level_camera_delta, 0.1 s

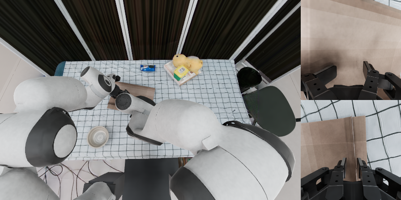R -87 793 263, 6 97 23, -28 24 -93, 20. L -173 826 353, 47 88 -6, 88 -47 -9, 50. Camera 842, 0 93 38, 100 0 0

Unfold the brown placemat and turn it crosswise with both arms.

R497504504497499500480 L499494504501500500500
